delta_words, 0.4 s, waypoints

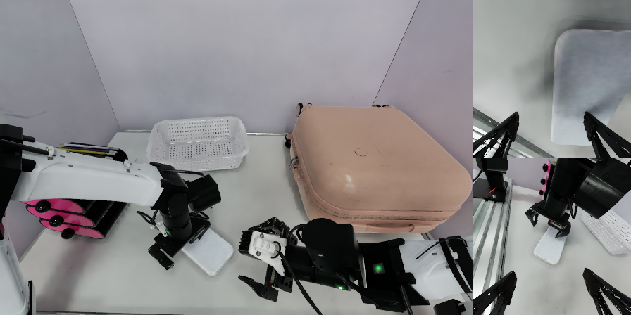R 36 464 221, -81 46 37, 25 -30 92, 91. L -128 565 278, -2 100 -2, 60 2 80, 91. Camera 601, 1 66 75, 100 -2 0

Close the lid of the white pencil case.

R right 4 down 14 near 1 cw 1 tipright 2 open 1 L left 1 up 7 near 2 tipaway 0 open 1
